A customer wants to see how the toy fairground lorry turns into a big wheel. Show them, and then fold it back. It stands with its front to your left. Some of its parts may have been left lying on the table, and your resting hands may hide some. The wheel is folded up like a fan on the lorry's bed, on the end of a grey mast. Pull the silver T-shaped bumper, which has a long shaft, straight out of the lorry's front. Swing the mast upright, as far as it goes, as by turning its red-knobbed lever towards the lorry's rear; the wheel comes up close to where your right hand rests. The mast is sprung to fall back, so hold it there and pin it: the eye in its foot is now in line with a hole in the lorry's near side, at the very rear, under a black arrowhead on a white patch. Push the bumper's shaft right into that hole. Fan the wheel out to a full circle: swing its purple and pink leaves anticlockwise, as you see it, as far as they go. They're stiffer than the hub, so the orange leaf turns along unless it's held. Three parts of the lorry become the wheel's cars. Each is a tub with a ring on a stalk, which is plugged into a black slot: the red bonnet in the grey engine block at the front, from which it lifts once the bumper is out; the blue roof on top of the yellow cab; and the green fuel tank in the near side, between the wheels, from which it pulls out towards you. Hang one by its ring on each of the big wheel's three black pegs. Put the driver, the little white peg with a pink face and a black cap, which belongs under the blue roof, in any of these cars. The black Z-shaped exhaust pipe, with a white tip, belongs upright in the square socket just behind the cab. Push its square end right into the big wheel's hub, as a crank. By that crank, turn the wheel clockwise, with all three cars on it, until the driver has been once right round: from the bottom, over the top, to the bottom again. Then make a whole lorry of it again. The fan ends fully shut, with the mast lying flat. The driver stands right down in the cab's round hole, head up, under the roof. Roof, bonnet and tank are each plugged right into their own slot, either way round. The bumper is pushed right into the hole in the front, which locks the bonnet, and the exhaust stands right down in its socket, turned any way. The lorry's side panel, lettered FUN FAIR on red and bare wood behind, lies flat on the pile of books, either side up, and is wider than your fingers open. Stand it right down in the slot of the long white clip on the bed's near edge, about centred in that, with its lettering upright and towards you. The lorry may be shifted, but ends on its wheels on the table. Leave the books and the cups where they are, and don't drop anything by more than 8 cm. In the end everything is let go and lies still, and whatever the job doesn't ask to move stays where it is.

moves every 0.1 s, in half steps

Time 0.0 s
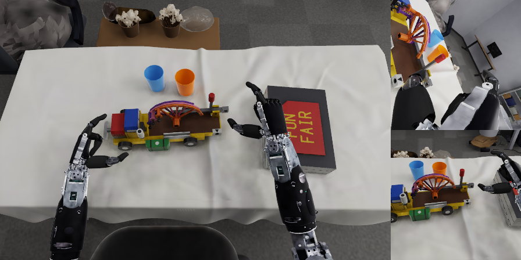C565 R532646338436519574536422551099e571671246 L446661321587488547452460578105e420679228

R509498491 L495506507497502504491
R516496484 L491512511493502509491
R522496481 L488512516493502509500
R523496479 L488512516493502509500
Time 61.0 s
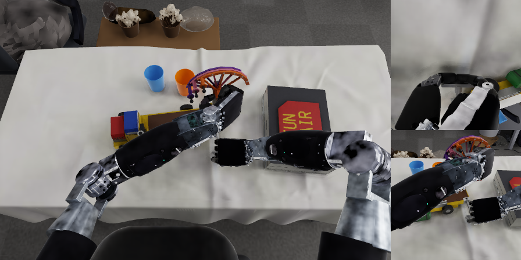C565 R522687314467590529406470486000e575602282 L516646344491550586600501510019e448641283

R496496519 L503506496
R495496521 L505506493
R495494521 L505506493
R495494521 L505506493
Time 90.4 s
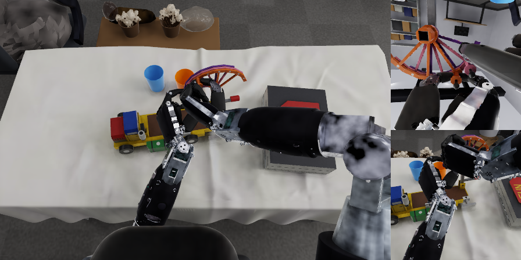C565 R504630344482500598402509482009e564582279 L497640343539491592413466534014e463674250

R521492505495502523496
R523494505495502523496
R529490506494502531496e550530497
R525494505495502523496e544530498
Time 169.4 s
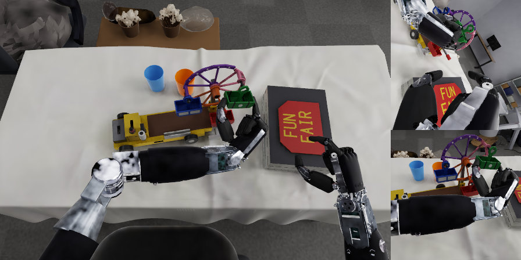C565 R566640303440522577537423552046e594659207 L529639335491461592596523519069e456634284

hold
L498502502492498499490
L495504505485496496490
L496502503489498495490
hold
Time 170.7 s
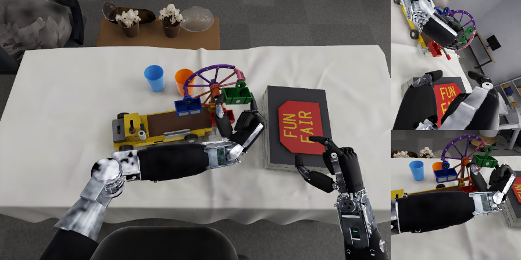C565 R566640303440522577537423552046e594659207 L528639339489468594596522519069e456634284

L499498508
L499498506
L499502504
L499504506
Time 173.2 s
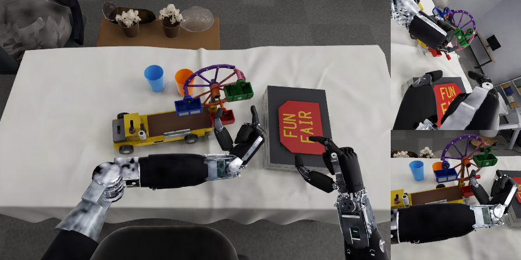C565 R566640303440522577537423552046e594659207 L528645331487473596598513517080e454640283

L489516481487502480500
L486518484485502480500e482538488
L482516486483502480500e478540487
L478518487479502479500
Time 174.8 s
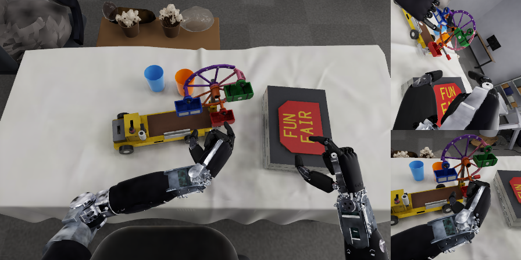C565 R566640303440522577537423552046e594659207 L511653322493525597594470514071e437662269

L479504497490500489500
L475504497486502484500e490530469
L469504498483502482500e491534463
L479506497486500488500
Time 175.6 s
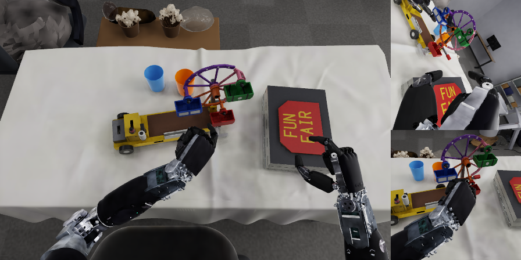C565 R566640303440522577537423552046e594659207 L502654321502543590587455520064e433670261

L480504499488500487500
L473502498486502484500
L467502498485502482500
L476502499488500489500
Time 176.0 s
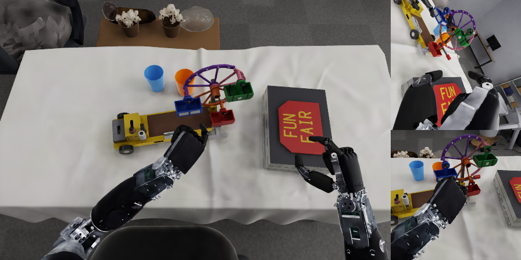C565 R566640303440522577537423552046e594659207 L497655320509551585582447523064e431672256

L478504499488498489492e501514478
L474502500486500484492e502516473
L471504498483500482500
L478502499490500487500
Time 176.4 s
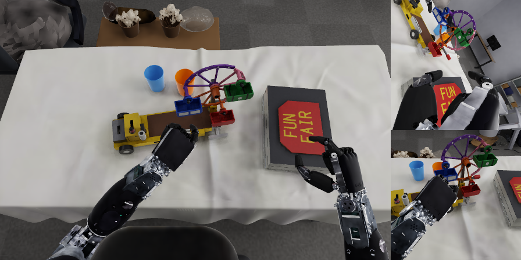C565 R566640303440522577537423552046e594659207 L492655320515558580576441529055e431674252

L478502499490500487500
L472502500486500486500
L468502500486498484500
L476502499490498487500
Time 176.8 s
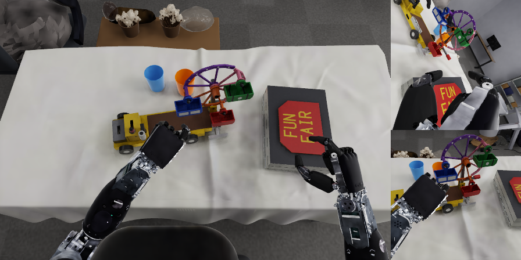C565 R566640303440522577537423552046e594659207 L487655320521563574569436534055e429676249

L476502499488500487493
L472502500486500486493
L468502500486498484500
L478502501490498487500
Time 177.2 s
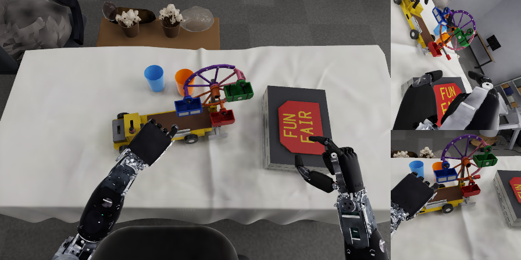C565 R566640303440522577537423552046e594659207 L482656320529567568562433540048e428677247

L476502501490498489500
L472502500486498484500
L468502500483498482500
L478502501490498489500
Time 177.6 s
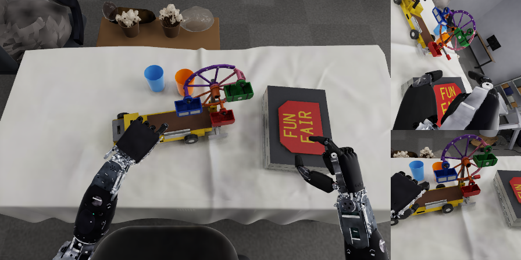C565 R566640303440522577537423552046e594659207 L477656320536570562554430548048e428677244

L478502501490498489492
L474502501486498484492
L470502502485498482500
L478502501490498487500
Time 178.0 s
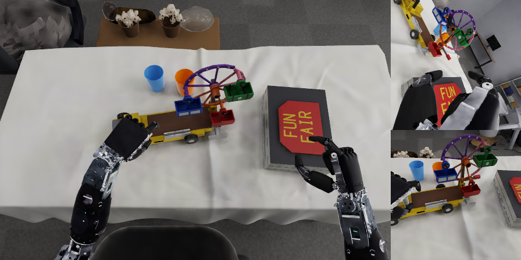C565 R566640303440522577537423552046e594659207 L472656320543571556546429554040e427678243

L478504501488496489500e481496496
L474504501486498484500e477494497
L466504505486496484500
L478504503490496489500
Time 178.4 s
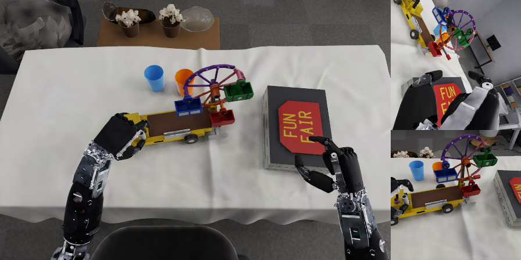C565 R566640303440522577537423552046e594659207 L468657320550570551537430561040e425677242

L480504503488496489494
L474504503484496484494e473492498
L468504504483496480500e467490496
L466506505483496482500
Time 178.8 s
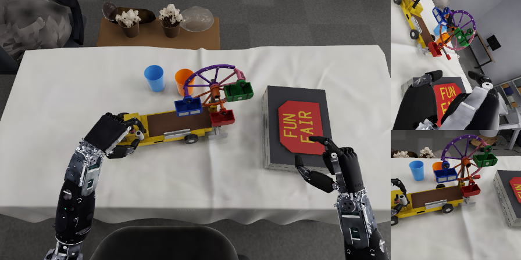C565 R566640303440522577537423552046e594659207 L463657321558569544527433569034e421676242

L468506504481494482500
L472504504483494482500
L473504506483494482500e467486496
L471506506479494481500e457482498
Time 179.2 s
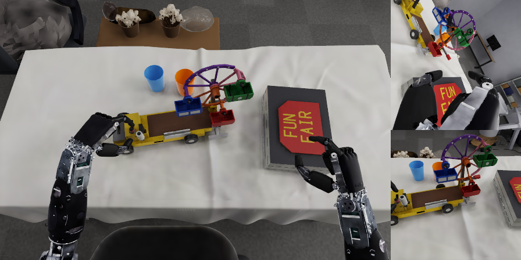C565 R566640303440522577537423552046e594659207 L457658322566565537514440579034e418675241

L472508504482494486500
L476508505482494484500
L477506507479494483500e476488499
L481504507484494484500e467482498
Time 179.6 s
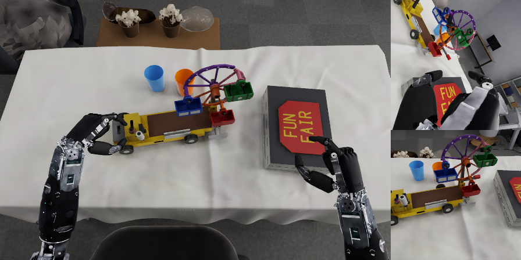C565 R566640303440522577537423552046e594659207 L452659323573561532504450587034e414673241

L481506507484494488500
L485508506480492487500
L485508506480492487500
L489506508480494485500e472482504
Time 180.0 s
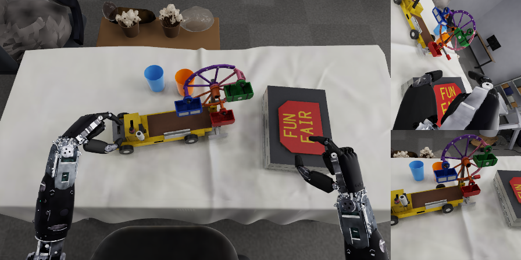C565 R566640303440522577537423552046e594659207 L450661324578557527495463593034e412672241

L491508509480494487500e466476505
L489510510481494492500
L497504504489496493500
L501502504491498493500
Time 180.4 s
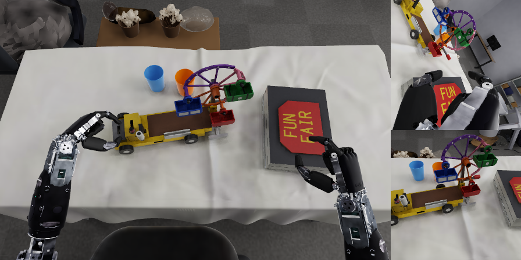C565 R566640303440522577537423552046e594659207 L448662325581555523489475596034e409669242

L503504506487496494500e479482507
L501506508485496494500e475478507
L499508506485496496500
L501504504489496495500
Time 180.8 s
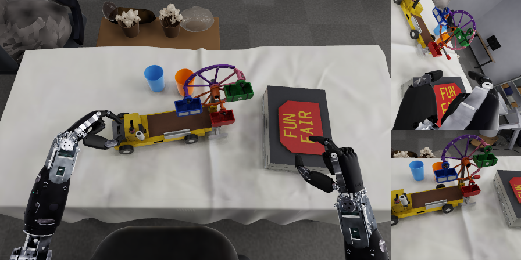C565 R566640303440522577537423552046e594659207 L449664326582553521485485598034e406667243

L504504503491498495500
L505504505489498495500e487486508
L507504505489498495500e483482508
L503504504492498499500
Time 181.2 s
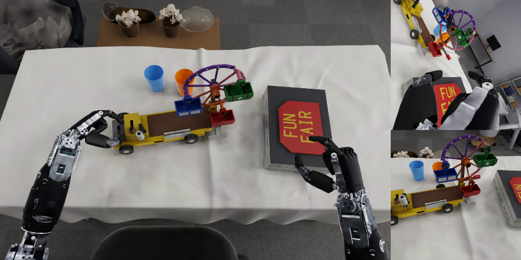C565 R566640303440522577537423552046e594659207 L450665327584551518483493598033e405665245

L504506503490498497500
L505504505490498497500
L507504505492500497500
L504502503e491490505
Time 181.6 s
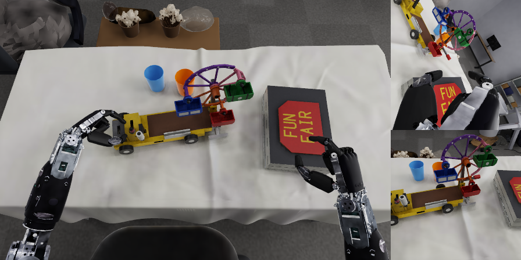C565 R566640303440522577537423552046e594659207 L451666328585551516482500598033e405665246

Le488490504
hold
hold
hold
L504506503498500498500
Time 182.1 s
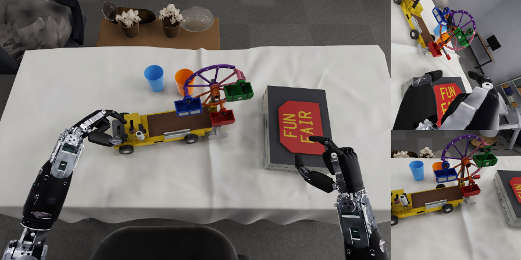C565 R566640303440522577537423552046e594659207 L451666328585551515482501598033e404664246

L511514505
L513514504499500496500
L513510504
L515510504
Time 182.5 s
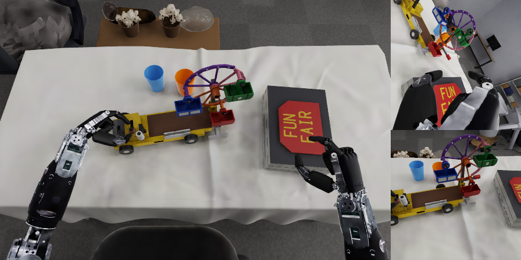C565 R566640303440522577537423552046e594659207 L453669329586550515482502598033e406665247

L514508502e499496506
L512506502e497494504
L504504501500500502470
L502500500500500500470
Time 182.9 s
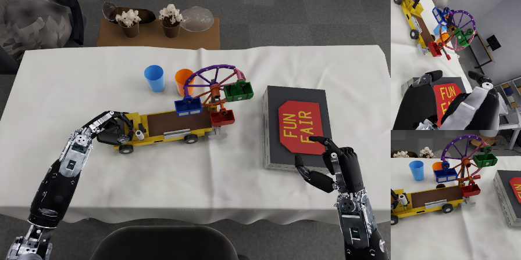C565 R566640303440522577537423552046e594659207 L455670330586550515482502598012e406665248

L500500500500500500493
L500500500500500500493
L500500500500500500493
L500488500
L500476500
L500478500
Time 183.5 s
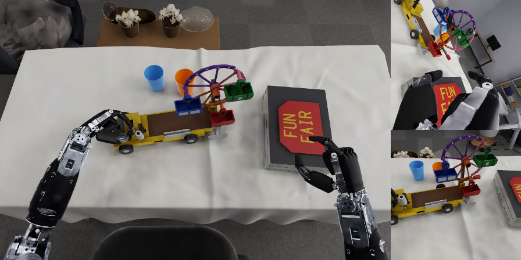C565 R566640303440522577537423552046e594659207 L455667330585550515482502598012e406664248

L500478500
L500474500
L500478500
L500492500
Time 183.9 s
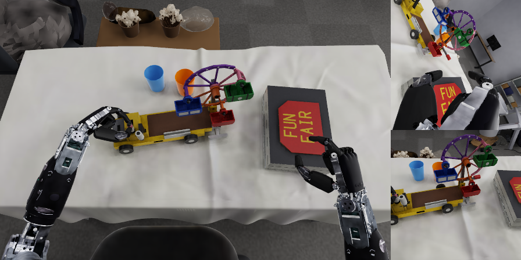C565 R566640303440522577537423552046e594659207 L455663330585550515482502598012e405663249

hold
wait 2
L501486504
L503476506
L503470508500498500493
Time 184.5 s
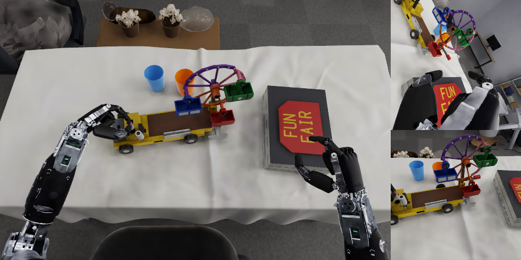C565 R566640303440522577537423552046e594659207 L456661330585550515481502598012e405662251

L503470508
L503470508
L503478506500498498493
L509480505e493484511
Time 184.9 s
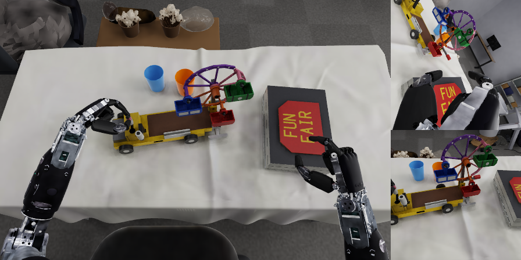C565 R566640303440522577537423552046e594659207 L456655332586549516480503598012e405660253

L517480504e494484515
L519478506
L521478505502502502493
L523478505
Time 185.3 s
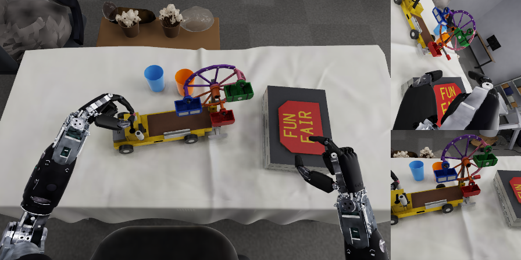C565 R566640303440522577537423552046e594659207 L460651333586549516480502598012e405658256

L523480505
L523480503
L519482504
L521484503504502499493
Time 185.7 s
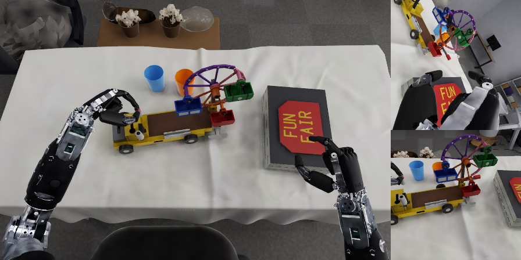C565 R566640303440522577537423552046e594659207 L464647334586549516481502598012e407657259

L525486503
L527488502
L527486502
L527486502e506488515
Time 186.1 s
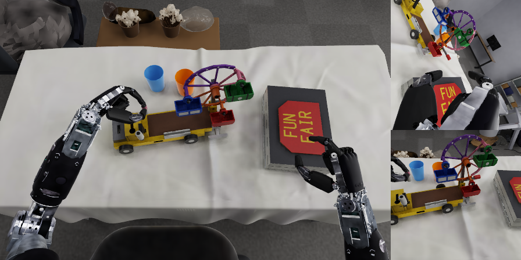C565 R566640303440522577537423552046e594659207 L469645334586549516481501598012e409656262

L527486502502502502493e506488515
L525486505
L523488503
L525490503502502500493
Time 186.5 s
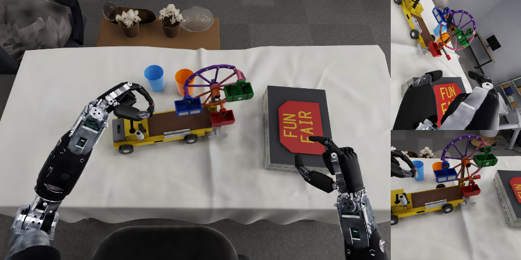C565 R566640303440522577537423552046e594659207 L474642335586549516482500598012e411655265

L527492502
L529492502502502502493
L529492502
L527492502
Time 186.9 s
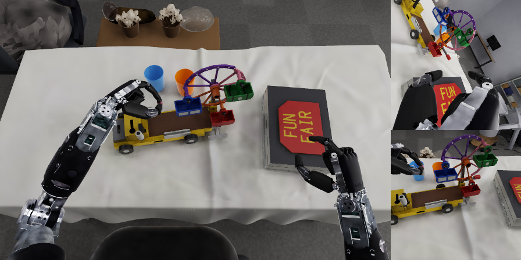C565 R566640303440522577537423552046e594659207 L480640335585550515483499599012e414654267

L524494501502500502493
L520494501
L518494502
L516496502502502500493
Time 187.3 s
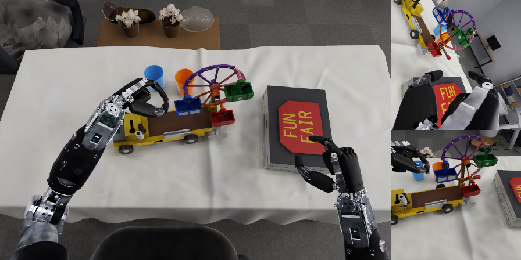C565 R566640303440522577537423552046e594659207 L484639335585550516483497599012e417654269

L514498500
L514500500
L514502502500500502493e499490508
L512502502e499488508
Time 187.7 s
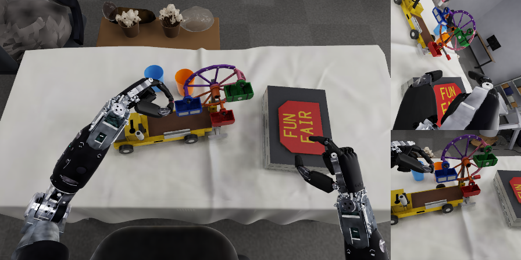C565 R566640303440522577537423552046e594659207 L487639335585550515484497599012e418653270

L508502501501500504493
L508502501
L510502501503500504493
L510502501
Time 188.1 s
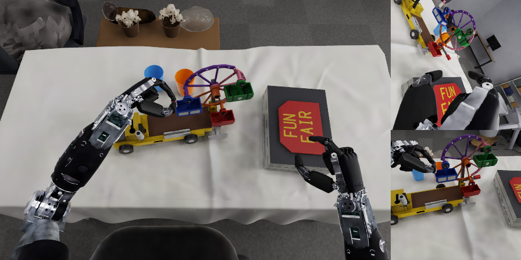C565 R566640303440522577537423552046e594659207 L488639336584552516484496599012e418652271

L510502501
L510502501
L510504501
L510504501501500504493
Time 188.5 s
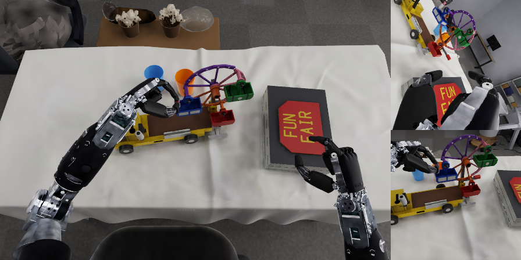C565 R566640303440522577537423552047e594659207 L490640336584552516484495599012e419652272

L508502501
L510500501
L508502501
L504502499
